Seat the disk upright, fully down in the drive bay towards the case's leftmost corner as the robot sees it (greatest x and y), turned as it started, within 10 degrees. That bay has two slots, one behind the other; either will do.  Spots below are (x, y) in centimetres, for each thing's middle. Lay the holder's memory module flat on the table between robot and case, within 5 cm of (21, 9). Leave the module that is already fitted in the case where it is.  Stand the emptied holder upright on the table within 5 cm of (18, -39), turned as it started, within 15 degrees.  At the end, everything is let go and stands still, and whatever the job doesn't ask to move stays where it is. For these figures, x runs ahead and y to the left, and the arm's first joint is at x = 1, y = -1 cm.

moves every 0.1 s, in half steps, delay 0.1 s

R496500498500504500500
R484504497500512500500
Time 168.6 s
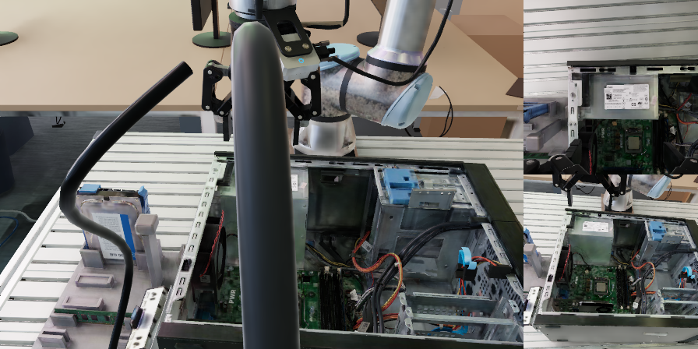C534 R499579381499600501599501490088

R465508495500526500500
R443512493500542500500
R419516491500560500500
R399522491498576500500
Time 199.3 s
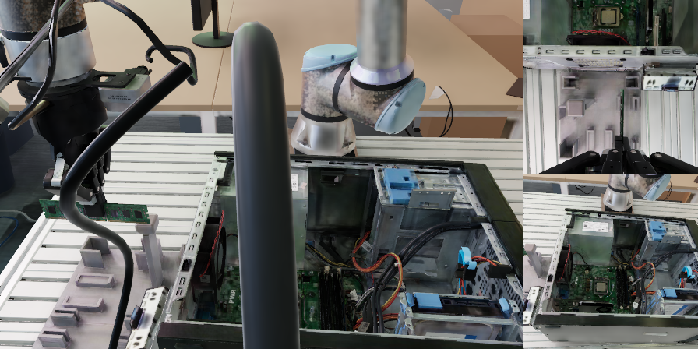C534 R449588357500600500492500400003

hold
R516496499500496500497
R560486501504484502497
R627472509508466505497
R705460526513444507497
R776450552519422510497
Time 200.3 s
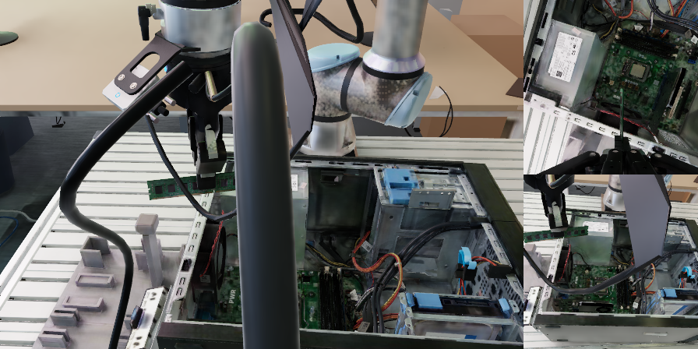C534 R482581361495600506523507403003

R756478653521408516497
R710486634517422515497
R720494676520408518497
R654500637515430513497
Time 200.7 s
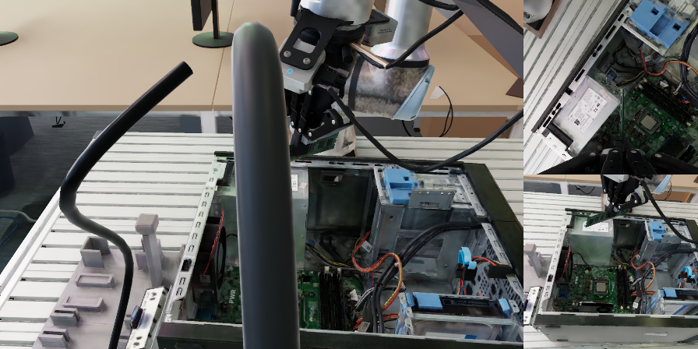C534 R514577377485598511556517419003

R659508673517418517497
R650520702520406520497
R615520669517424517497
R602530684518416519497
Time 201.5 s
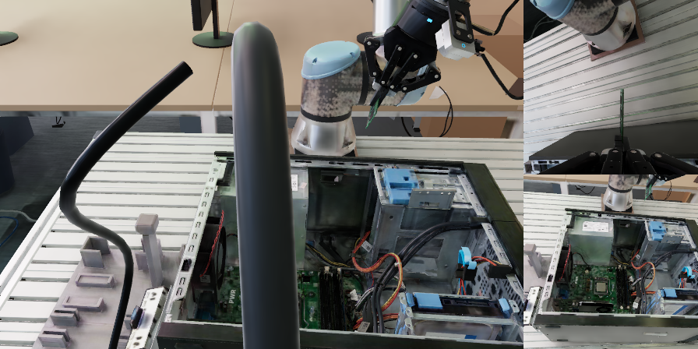C534 R546581419464593506590536476003

R513528581509460511497
R506518548505478508497
R502512524502488504497
R499508512
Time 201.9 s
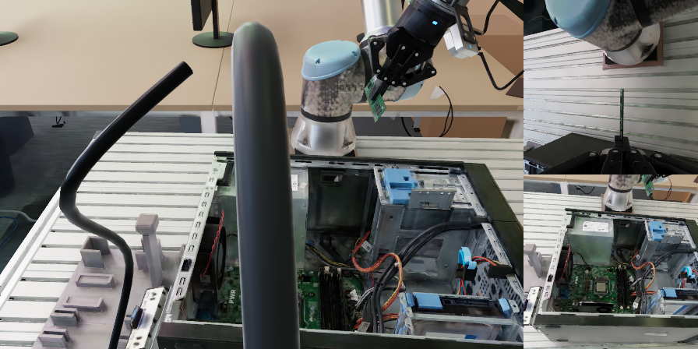C534 R548584430459591502591541494003

R499506506
R498504502
hold
hold
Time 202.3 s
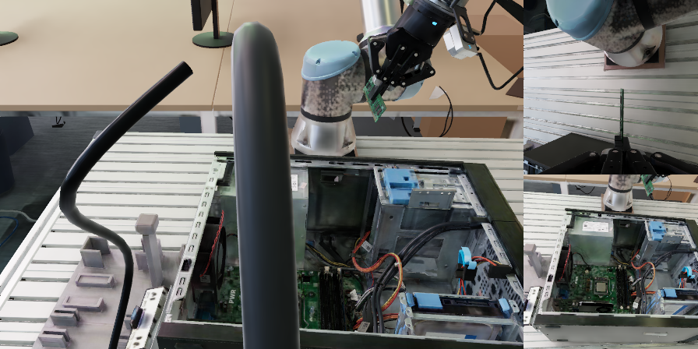C534 R548585431458591501591542497003

R502510496
R507530485502498504497
R516562471503494510497
R527598460503490516497
R536634455504486520497
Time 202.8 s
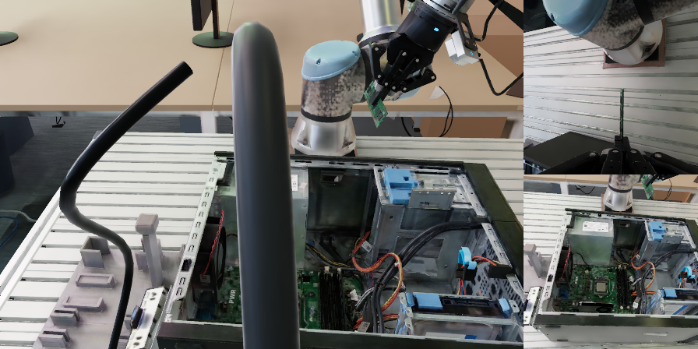C534 R549588430457590501590543498003

R545664462502482524497
R546684478502478528497
R544690498499476530497
R538684519497476530497
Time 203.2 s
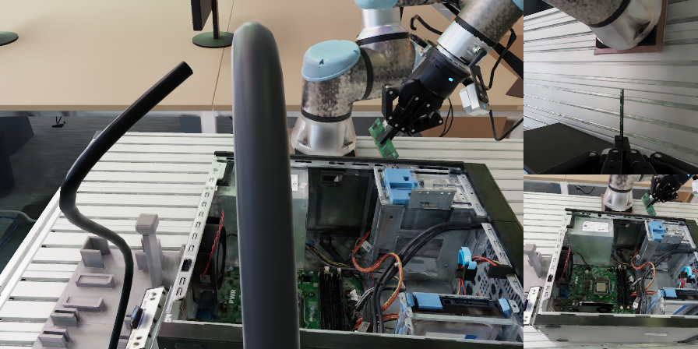C534 R554606424448586498586552504003

R527664532496478526497
R517636539496480522497
R509600535495484516497
R502564526497490512497
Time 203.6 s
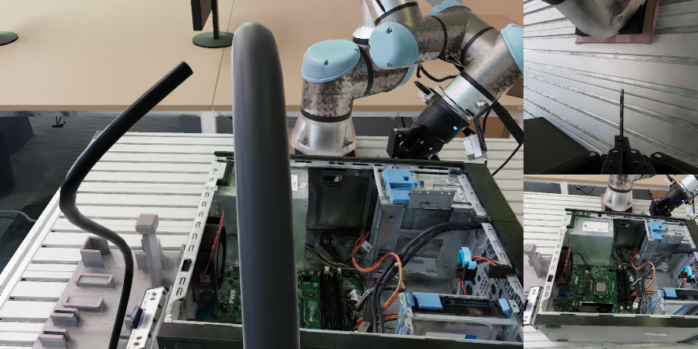C534 R558626427440579492578561511003

R500538518499494506497
R499520510
R499510506
R498506504
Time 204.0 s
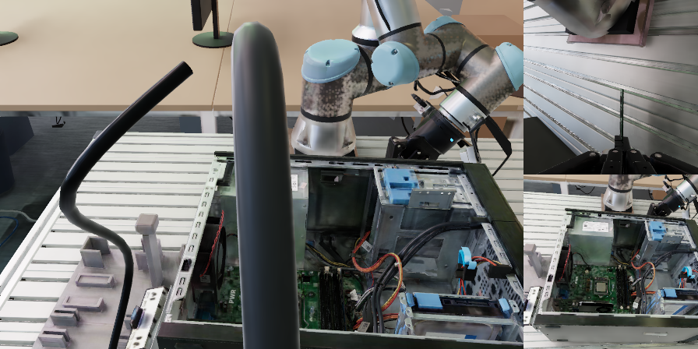C534 R558632429437577489576564513003

R498502502
hold
R500512502
R500522502
R500528502
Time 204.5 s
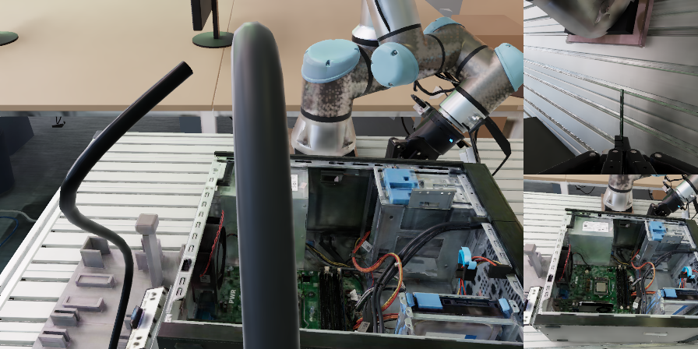C534 R558632429437577489576564513003

R498532502
R498528502
R498524502
R498518502
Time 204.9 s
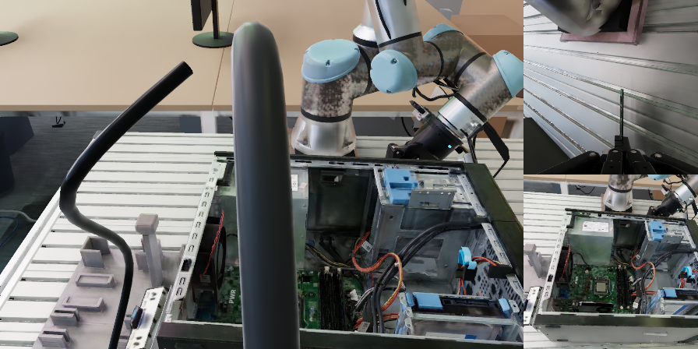C534 R558636429437577489576564513003

R498514502
R500508502500500502514
R502504502500500502505
R508500503500500502509
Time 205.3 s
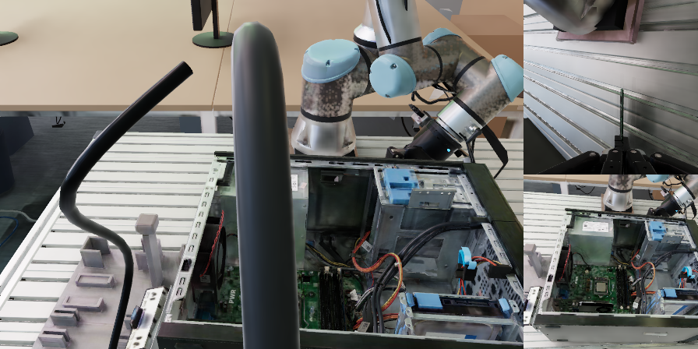C534 R558637429437577489576564513003

R514496503500500500509
R520488502500500500504
R524482504500500500508
R524474504500500500516
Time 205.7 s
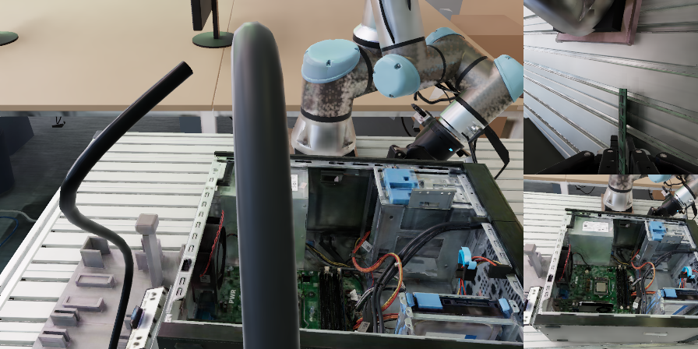C534 R560637430437577489575564513012

R524468504500500500516
R520462504500500500528
R516458503500500500529
R512468501500500500519
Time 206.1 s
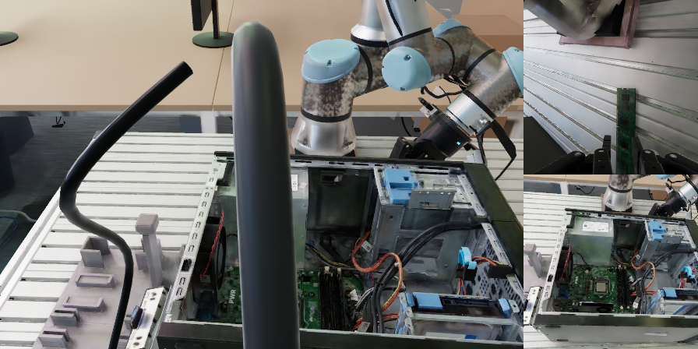C534 R562634430437577489575564513026

R506476501500500500518
R504486500
R502494500
hold
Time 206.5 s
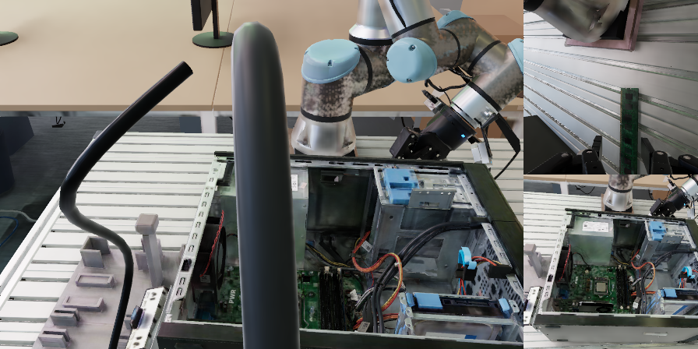C534 R564630430437577489575564513046

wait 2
R500492498500502498500
R493474491501508494500
R482446481505516488500
R470412473506526479500
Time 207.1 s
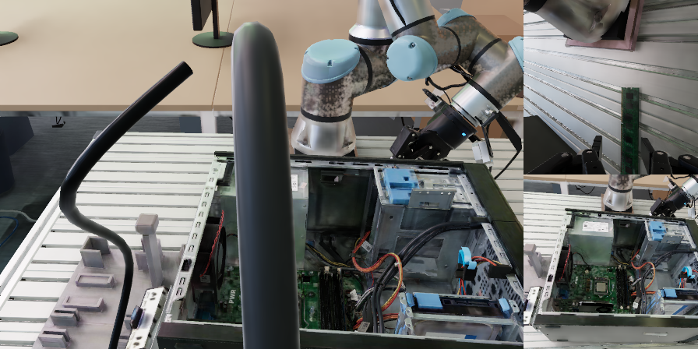C534 R563629430437577490576564513046

R453378472508534473500
R438350479505540467500
R427330496503542464500
R421322517499542462500
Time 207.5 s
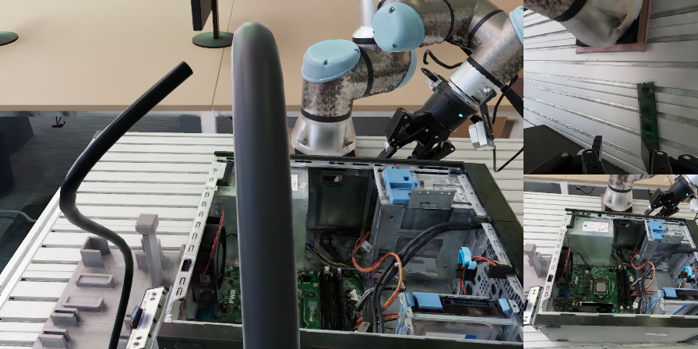C534 R559616427445583500583555504046

R423326539495540462500
R432342554493536464500
R447370559491530471500
R464404553492522479500
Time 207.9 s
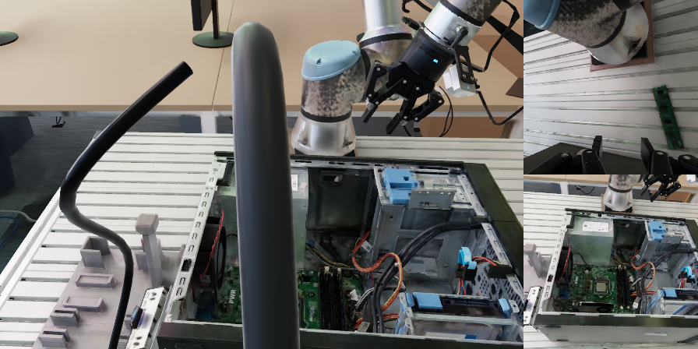C534 R550595430459591507590542489046

R479438538495514486500
R488464523497508492500
R495482512
R497492506
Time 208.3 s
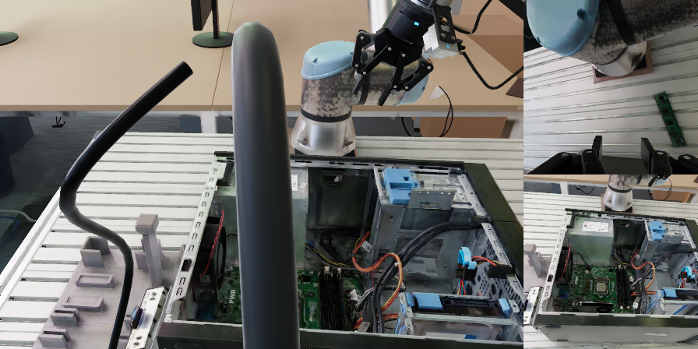C534 R546586435466594507592535481046

R498496502
hold
hold
hold
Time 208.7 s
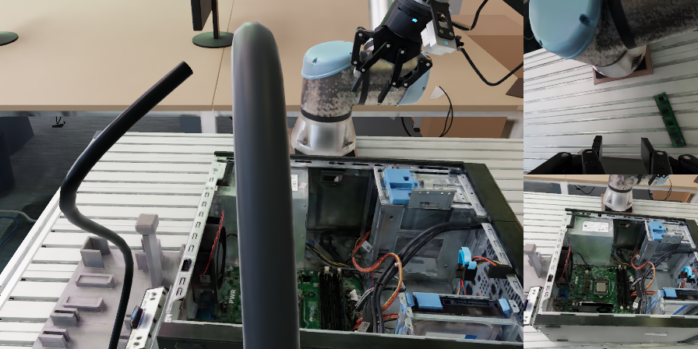C534 R546585435467594507592534481046

R497498492498504500500
R491494469496516496500
R480488431493534493500
R460482387489556489500
R430480341487578485500
R391484303483596483500
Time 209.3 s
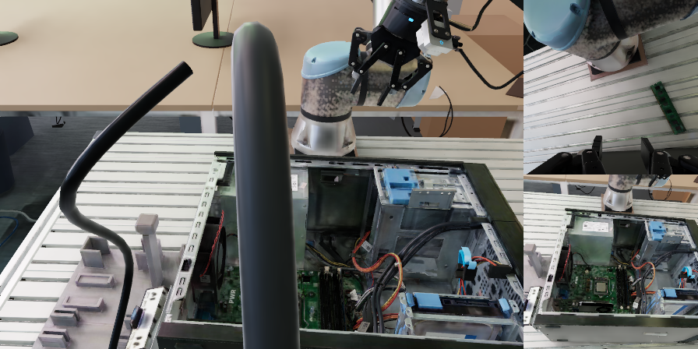C534 R544584428470595509590531469046

R340492275480612480500
R360498319483588485500
R318512317481596484500
R274526323479602484500
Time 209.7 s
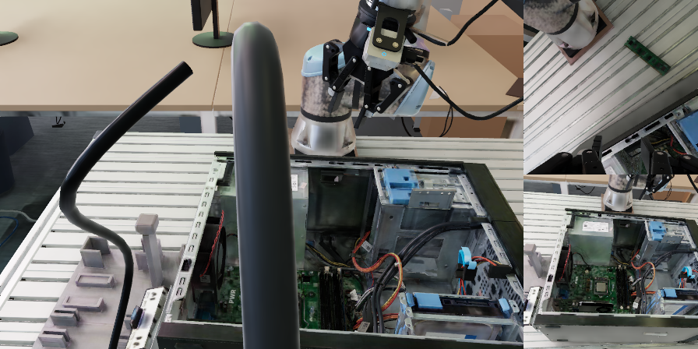C534 R529582404482598511571521433046

R312524364483582487500
R268538368483590487500
R324532411487564491500
R284544416485572491500
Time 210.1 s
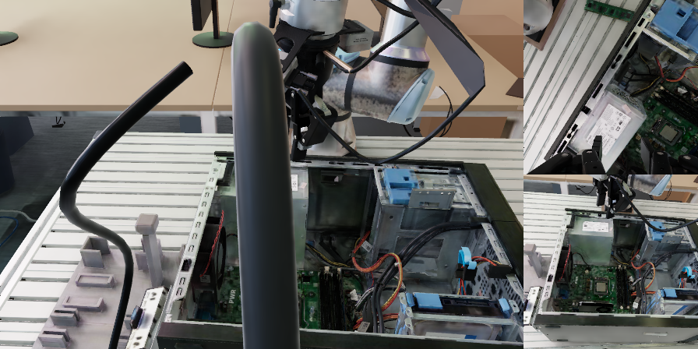C534 R505585386491599509543512410046

R257556429483578491500
R301548447487562493500
R292554462487564493500
R311552476487556493500
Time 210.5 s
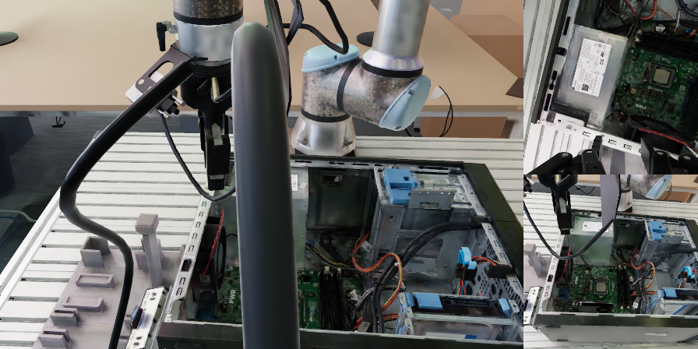C534 R480590377497600505515505401046

R342546486490546495500
R387534494494532497500
R430522498496520498500
R464512499498510498500
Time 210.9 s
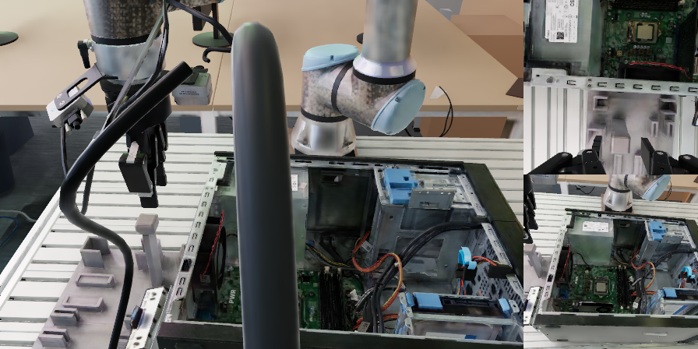C534 R462595374499600501496501400046

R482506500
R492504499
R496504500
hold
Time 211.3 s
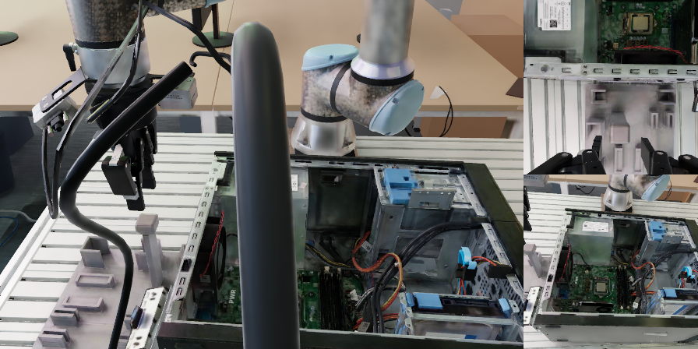C534 R457596374500600500492500400046

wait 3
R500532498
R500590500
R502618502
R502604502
